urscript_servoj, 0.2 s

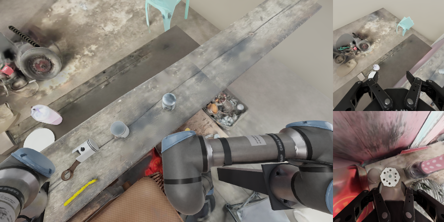R joints 1 -184 -110 30 71 74, 216 -98 -460, 33 10 -94, 28 -96 0, 62. L joints -46 -54 -111 -86 70 42, 375 545 408, 45 -3 -89, -3 -100 2, 87. Camera 110 -5 646, 32 -5 -95, -6 -100 3
servoj([0.0179, -3.2197, -1.9143, 0.5172, 1.2313, 1.2888]) # right
rq_move(74) # right
servoj([-0.7945, -0.9455, -1.9415, -1.5016, 1.2279, 0.7398]) # left
rq_move(0) # left

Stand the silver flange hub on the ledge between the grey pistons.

servoj([0.0152, -3.2308, -1.8993, 0.5141, 1.2317, 1.2857]) # right
rq_move(73) # right
